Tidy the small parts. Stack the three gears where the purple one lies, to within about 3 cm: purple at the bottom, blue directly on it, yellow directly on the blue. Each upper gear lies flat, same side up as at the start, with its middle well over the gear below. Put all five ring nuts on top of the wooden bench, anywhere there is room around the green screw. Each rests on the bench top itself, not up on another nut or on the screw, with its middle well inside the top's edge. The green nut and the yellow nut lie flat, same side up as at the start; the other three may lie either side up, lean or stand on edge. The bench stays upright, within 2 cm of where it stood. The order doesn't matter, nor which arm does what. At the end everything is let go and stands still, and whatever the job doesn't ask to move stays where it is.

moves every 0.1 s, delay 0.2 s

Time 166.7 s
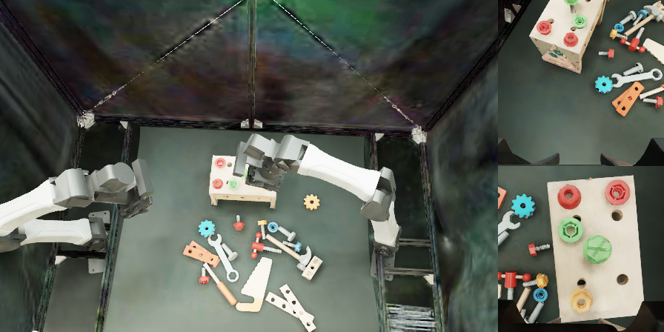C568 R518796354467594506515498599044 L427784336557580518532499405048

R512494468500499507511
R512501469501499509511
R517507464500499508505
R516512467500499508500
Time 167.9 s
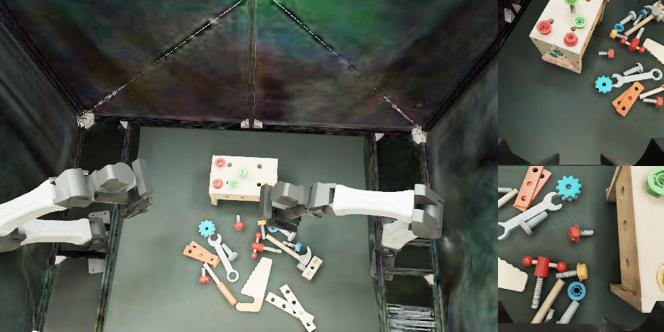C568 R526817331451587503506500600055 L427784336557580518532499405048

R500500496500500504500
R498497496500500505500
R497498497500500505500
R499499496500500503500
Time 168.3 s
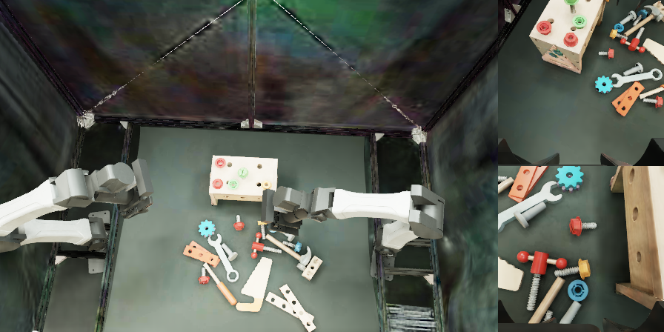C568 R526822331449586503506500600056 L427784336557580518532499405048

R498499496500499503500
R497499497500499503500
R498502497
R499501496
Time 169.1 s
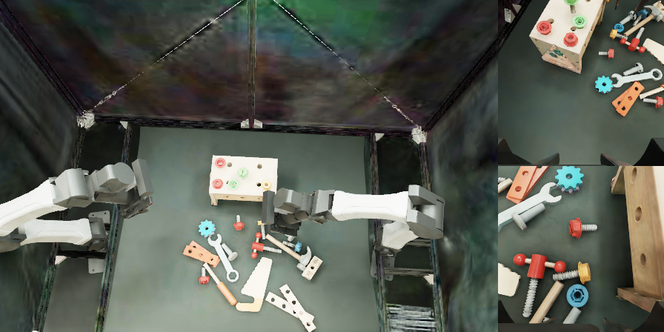C568 R526824331447585504506499600056 L427784336557580518532499405048

R500498496
R500498497
R499497498
R499497499
R499497499
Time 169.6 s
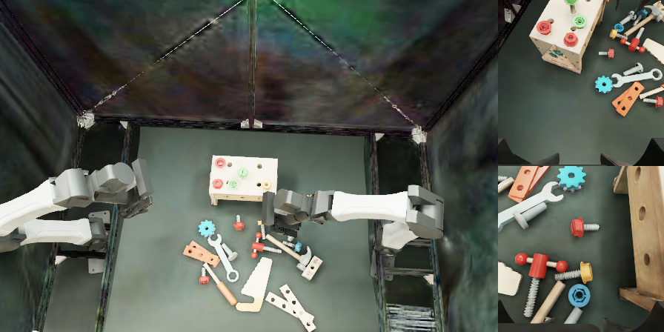C568 R526825330447585503505500600056 L427784336557580518532499405048

R499497500
R499497500
R499497500
R500497500
R499497500
R499497500
R500498500
R500498500
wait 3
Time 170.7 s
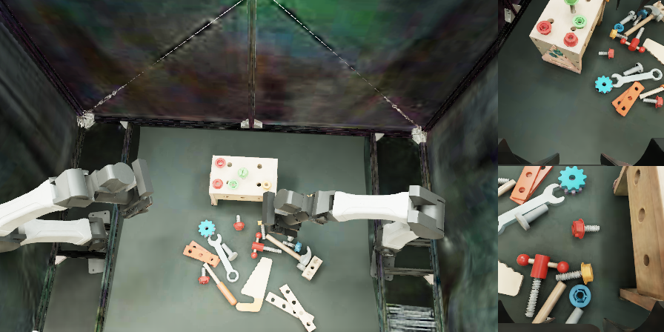C568 R526824330447584503505500600056 L427784336557580518532499405048

hold
R494505500500500501493
R489509500500500501493
R487516501
R488524501499500498500
R491526501499500497500
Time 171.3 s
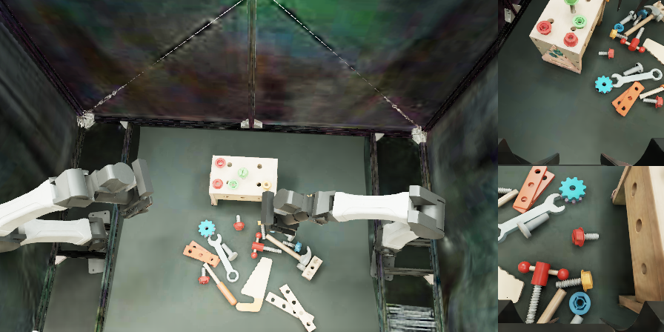C568 R522824330443582503505499600049 L427784336557580518532499405048

R495526501499500496500
R501527500499500493500
R505528499498500491500
R507527499498500491500
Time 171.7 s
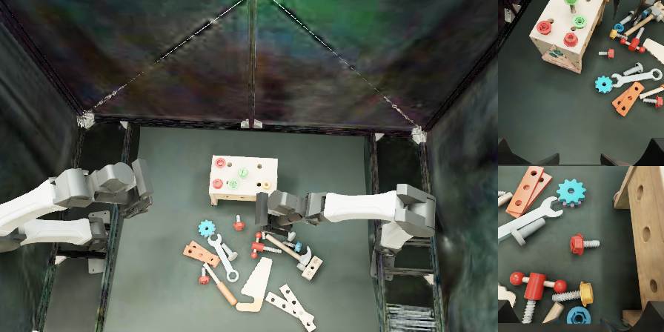C568 R519829331443582503505499600049 L427784336557580518532499405048

R506524499499500492500
R505518499499500494500
R504514499499500496500
R503511500499500496500
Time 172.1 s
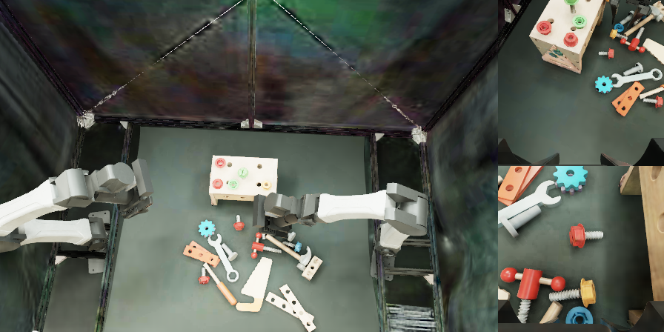C568 R520834330448585502505500600049 L427784336557580518532499405048

R504511500499500496500
R503511500499500497500
R503511500499500497500
R503509500
R502506500
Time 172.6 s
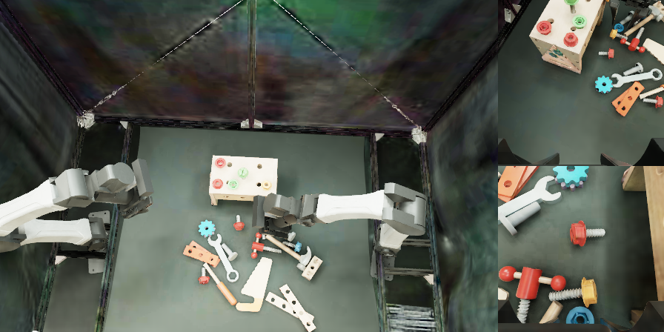C568 R520835330449586502505501600049 L427784336557580518532499405048

R502503501500500499460
R501502501500501499460
R501502501500500499467
R501502501501501499471
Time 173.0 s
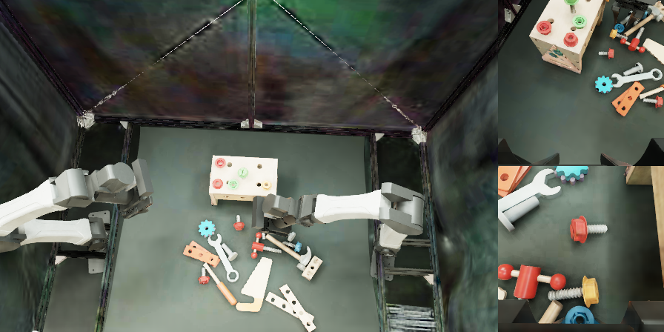C568 R520836330450587501504501600030 L427784336557580518532499405048

R501501501501501499471
R501502501501501499471
R498491502501501503490
R496481502502500506490
R494466502503500511490
R491451503504500516490
R491455503503500515490
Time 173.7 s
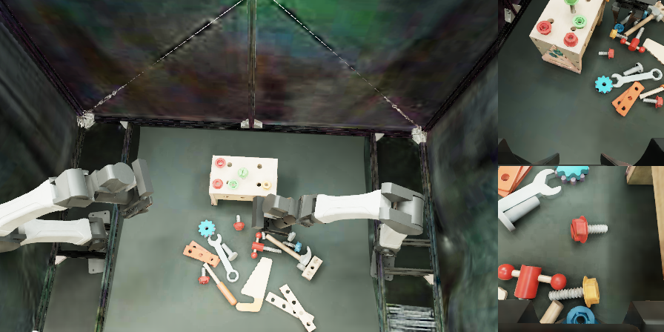C568 R520835330449586501504501600030 L427784336557580518532499405048

R493468502502500510490
R496484502502501505490
R497488502501501504490
R497488502501501504490
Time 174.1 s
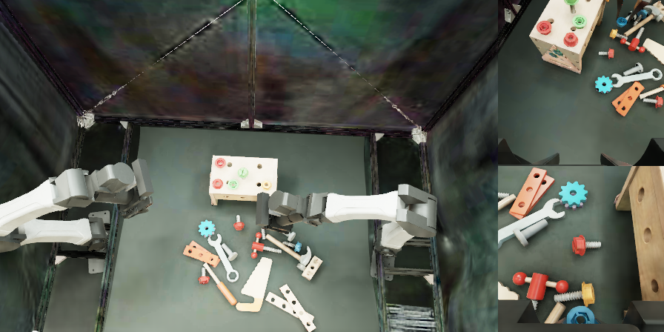C568 R519827330441581503504500600030 L427784336557580518532499405048

R497488502501500504490
R497488502501500503490
R498490501501500503490
R498493501
R498495501
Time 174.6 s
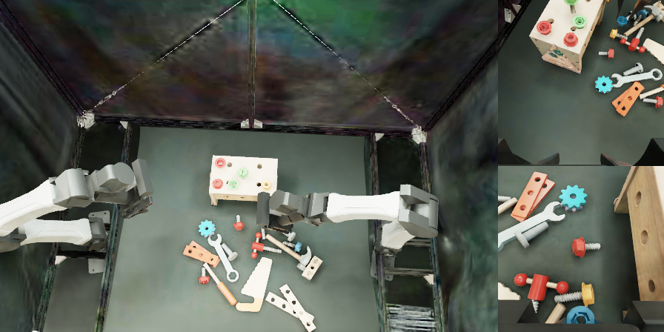C568 R518825330439579503505500600030 L427784336557580518532499405048

R499497501
R499498501
R499498500
R499498500
R499498500
R499498500
R499498500
R498498500
R498498501
R498498501
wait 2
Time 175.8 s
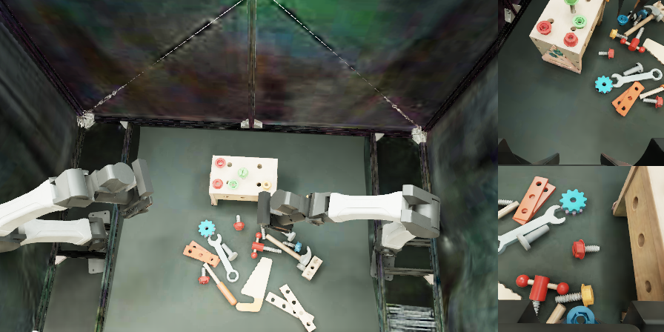C568 R518824330439579503505499600030 L427784336557580518532499405048

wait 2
R500489500
R500477501
R498460506500501501490
R496448510
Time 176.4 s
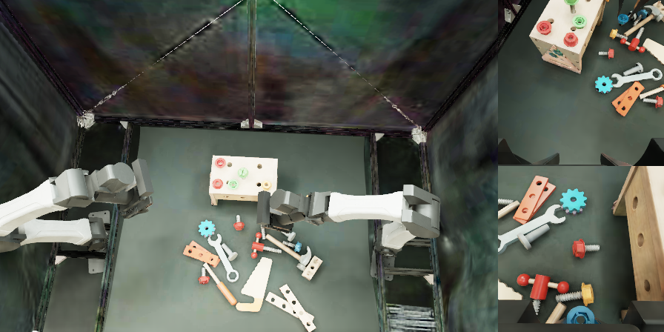C568 R519822330441581503505500600030 L427784336557580518532499405048

R495443522500504501490
R496443530500505500490
R494452542500506498490
R493466548499506496490
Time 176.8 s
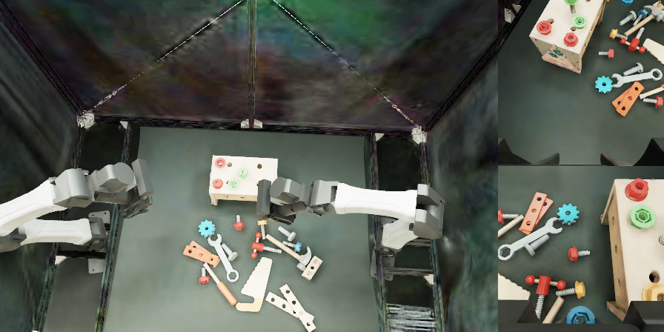C568 R519802336442581506510500599030 L427784336557580518532499405048

R493489549498505494490
R494503545497504493490
R494509541497502494490
R493515539497501495490
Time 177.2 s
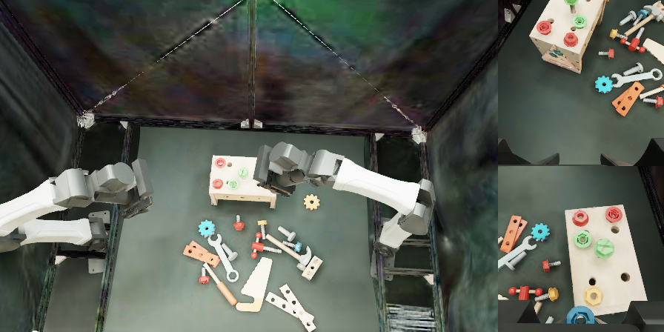C568 R519790353445583513520499598030 L427784336557580518532499405048

R494520536497501495490
R495523530497501495490
R496521518497499496490
R496522512497499497490
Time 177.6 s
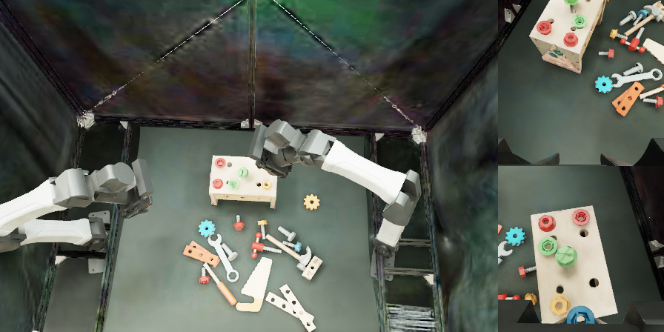C568 R518792366449585515525498597030 L427784336557580518532499405048

R495522509497499498490
R495524509497499498490
R496526509497499497490
R498526506497499496490
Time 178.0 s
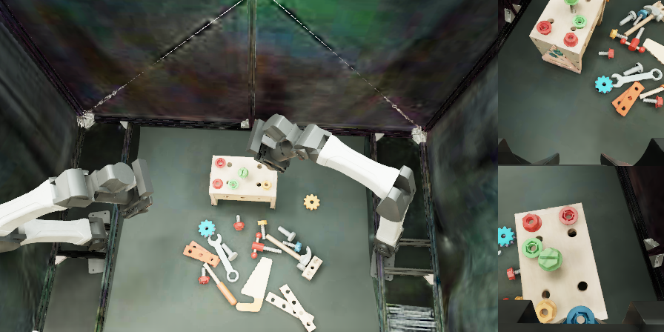C568 R517794369449585515526498596030 L427784336557580518532499405048

R498527503496499496490
R499528501496499497490
R500529500496499497490
R502532499495499495490
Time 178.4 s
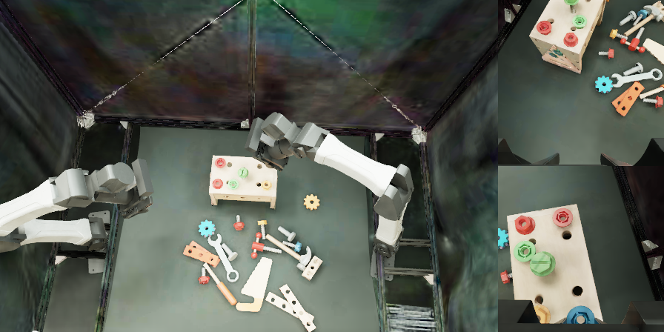C568 R516796371449584516527498596030 L427784336557580518532499405048

R503530498495499495490
R502527498496499496490
R503527498496499496490
R503525497496499495490
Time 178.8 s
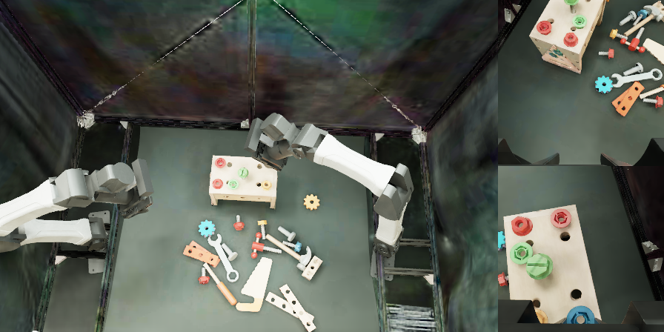C568 R515798371449584516527498596030 L427784336557580518532499405048

R503523497496499496490
R503522498496499496490
R503522498496499496490
R503518498496499496520
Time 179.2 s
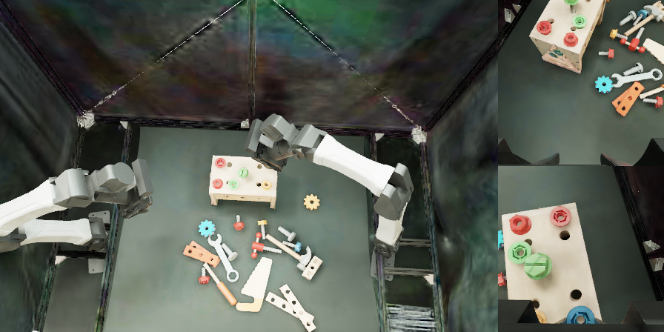C568 R516799371449585516527498596030 L427784336557580518532499405048

R501514499497499497520
R500507499498499499519
R501503499
hold
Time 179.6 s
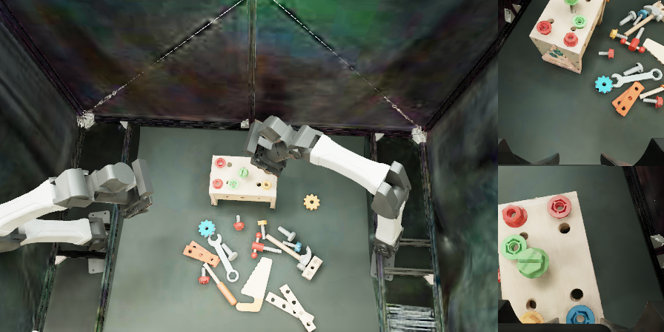C568 R516804371452587512526500597050 L427784336557580518532499405048

hold
R499498500
R499498501
R499498501
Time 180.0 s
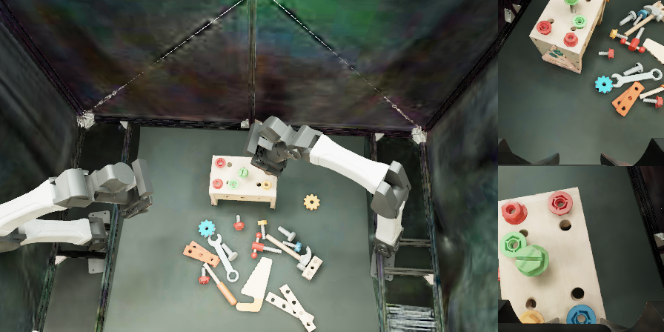C568 R516804371452587512525501597049 L427784336557580518532499405048

R499498500
R499498500
R500498500
R500498500
R499498500
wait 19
R501491500502500502500
R502483500503500504500
R503472499505500506500
R504462498506500508500
R508465496506500508500
R512474494504500506500
R522490488503500504500
R532505482501500502500
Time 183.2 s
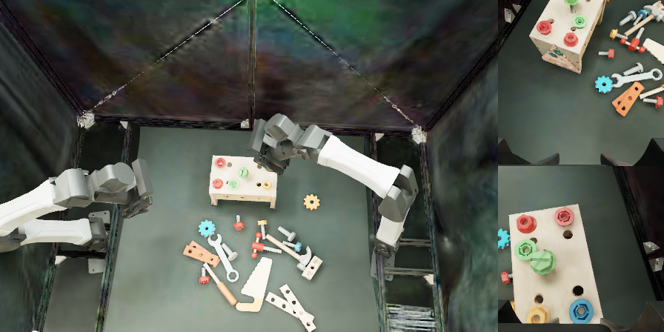C568 R517793370444581517525498597049 L427784336557580518532499405048

R541518478499501500526
R542522478499502500526
R539522480499502500513
R538525480498502500500
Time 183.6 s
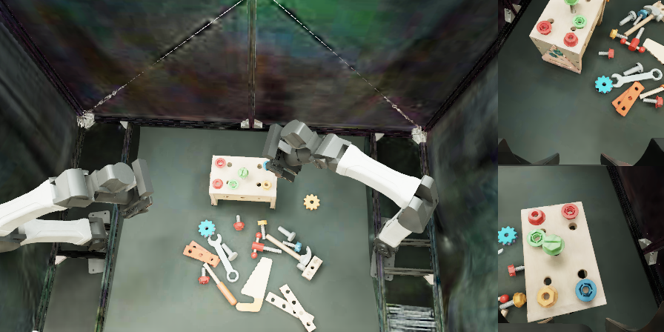C568 R527795365441578520526496596076 L427784336557580518532499405048

R538527480498503500500
R539530478498503499500
R529524483497503499500
R528526485498503499500
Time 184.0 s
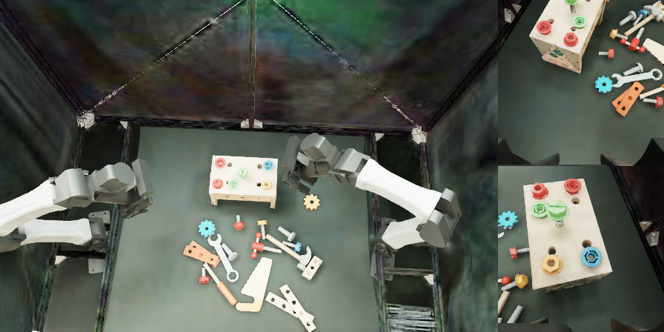C568 R538800359440577522528495596074 L427784336557580518532499405048

R529531485498504500500
R537537480497504499500
R528530485497504499500
R524529488498503499500
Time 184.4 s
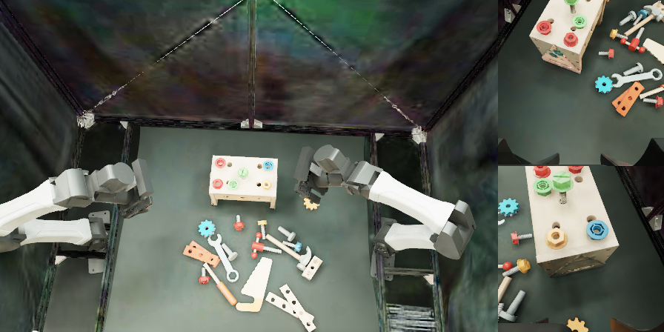C568 R546807354439576523531495595074 L427784336557580518532499405048

R520530489498503500500
R523533488497503498500
R521531489497503498500
R516524491498502498500
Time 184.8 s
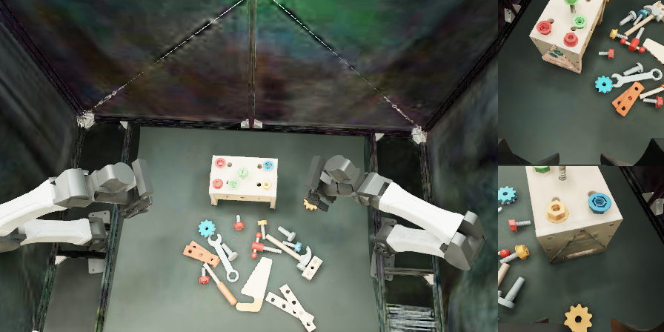C568 R552813352438574525533495594074 L427784336557580518532499405048

R512523493498502498500
R509522495498502498500
R510523495497502498500
R510523495497502497500
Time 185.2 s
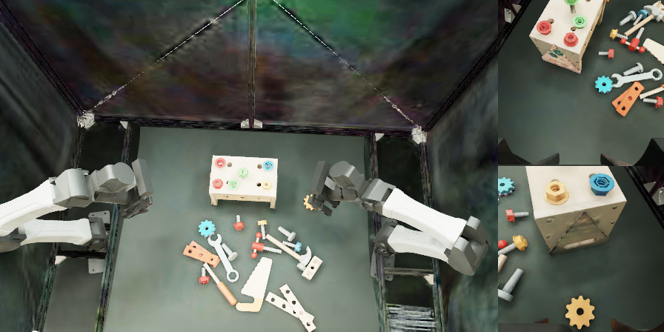C568 R553817351437573526534495594074 L427784336557580518532499405048

R510522495497502497500
R509522495497502497500
R510523495497502497500
R510520495497501497500
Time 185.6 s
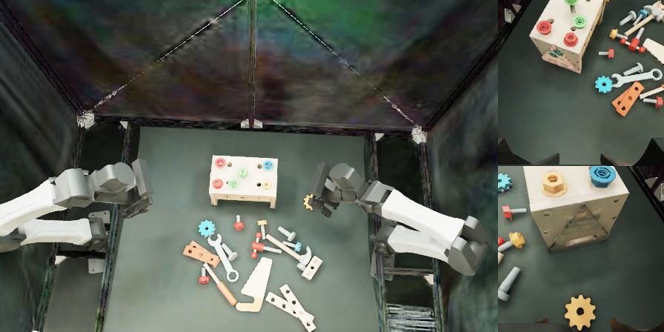C568 R554820351437573527534495594074 L427784336557580518532499405048

R510517495497501497500
R508514495497501497500
R508514495497501497500
R508514495497501497500
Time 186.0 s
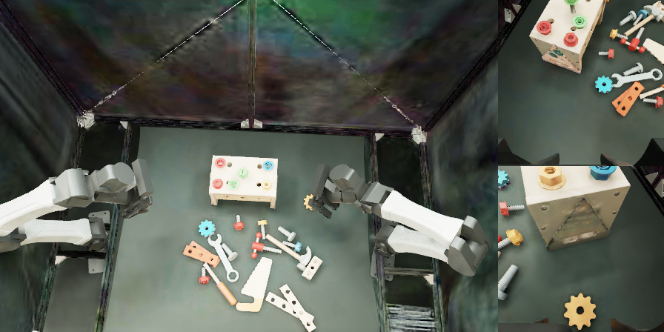C568 R554821351438573527535495594074 L427784336557580518532499405048

R508514495497501497500
R506511496498501498500
R504506497
R502503499
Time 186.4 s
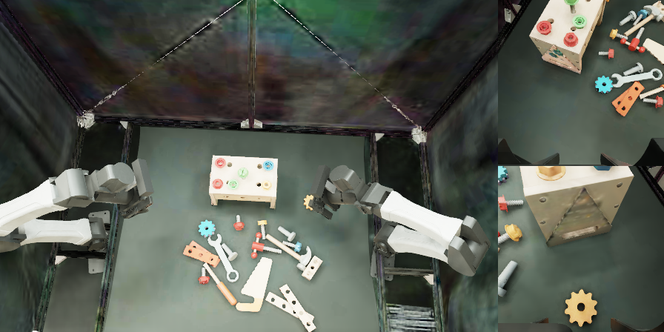C568 R556824350439575526535496594074 L427784336557580518532499405048

hold
hold
hold
R495504504
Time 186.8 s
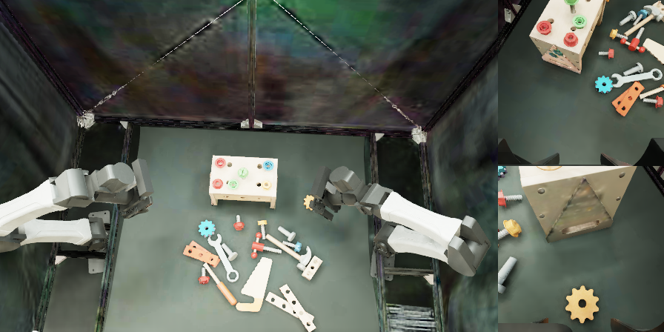C568 R556825349440576525535497593074 L427784336557580518532499405048

R490509508499500499500
R488518509498500497500
R489523508496500496500
R493523505496500495500
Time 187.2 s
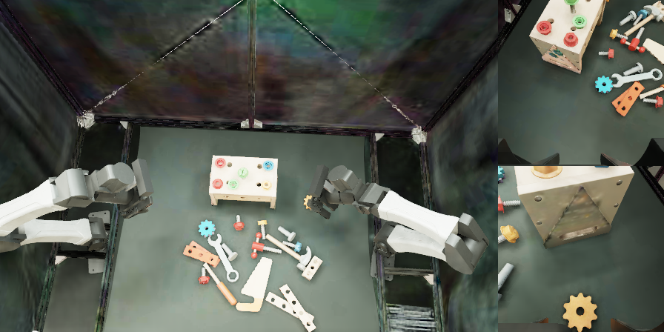C568 R553827352439575526536497593074 L427784336557580518532499405048

R498525501495500493500
R501522498495500493500
R503519497495500493500
R502512498497499496500
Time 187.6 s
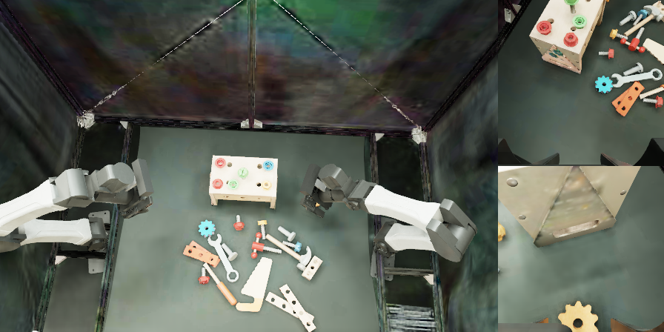C568 R552834353444579523536499593074 L427784336557580518532499405048

R500507499498499497500
R499503500
R499502500
hold
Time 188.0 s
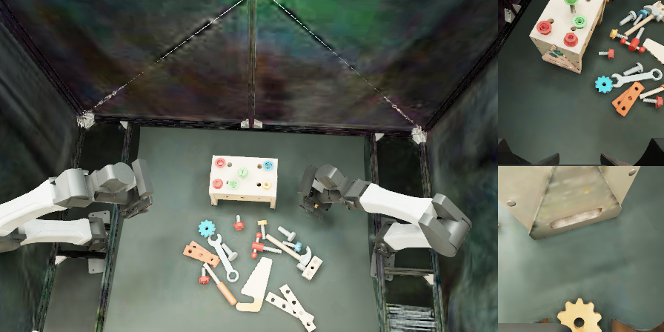C568 R553837352446582521536500593074 L427784336557580518532499405048

hold
hold
R498499501
R498498501
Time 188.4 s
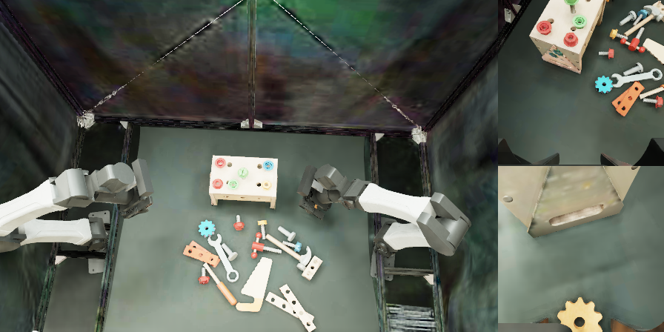C568 R553838352447582520536500593074 L427784336557580518532499405048

R498498501
R498498501501500501460
R498498501501500501460
R498498501501500501460
